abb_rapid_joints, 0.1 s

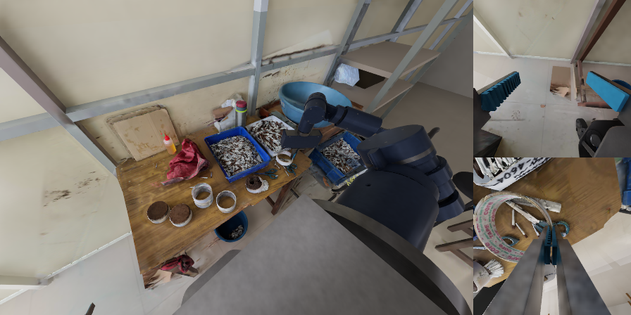R joints 126 -28 55 104 70 -99 -114, 361 -601 65, -1 0 -100, -61 -79 0, 2. L joints -49 -92 104 -120 24 36 -19, 414 424 -108, 72 -1 -69, 0 -100 1, 92. Torso joints 557. Base. Head -38 50. Camera 139 -50 656, 51 -41 -76, -62 -78 1
T_ROB_R: MoveAbsJ [125.7,-27.6,55.1,104.0,69.8,-99.5,-113.7], vmax, fine, tool0;
T_ROB_R: g_MoveTo 2.3;
T_ROB_L: MoveAbsJ [-49.5,-92.3,104.2,-119.8,24.2,35.7,-19.1], vmax, fine, tool0;
T_ROB_L: g_MoveTo 91.6;
Set_torso [556.7];
Set_base [0.0,0.0,0.0];
Set_head [-38.0,49.9];

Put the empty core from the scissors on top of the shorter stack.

T_ROB_R: MoveAbsJ [131.8,-27.3,56.2,106.7,73.8,-106.4,-110.6], vmax, fine, tool0;
T_ROB_R: g_MoveTo 0.0;
